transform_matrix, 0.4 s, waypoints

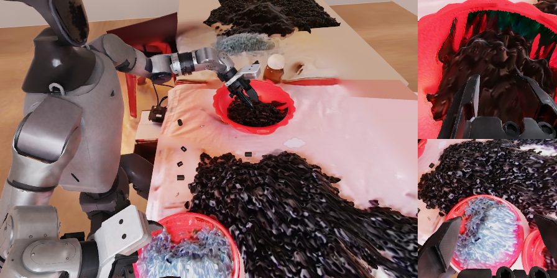R 169 -274 192, 74 30 -60, 37 -93 -1, 81. L 392 232 70, 65 -36 -68, -48 -88 1, 38. Camera 233 -435 616, 2 69 -73, 100 -2 0
right matrix: 0.561 0.371 0.740 0.169 0.212 -0.928 0.305 -0.274 0.800 -0.014 -0.599 0.192; gripper: 0.081
left matrix: 0.598 -0.475 0.645 0.392 -0.313 -0.880 -0.358 0.232 0.738 0.012 -0.675 0.070; gripper: 0.038

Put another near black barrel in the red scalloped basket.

left matrix: 0.583 -0.493 0.646 0.386 -0.319 -0.870 -0.376 0.232 0.748 0.013 -0.664 0.075
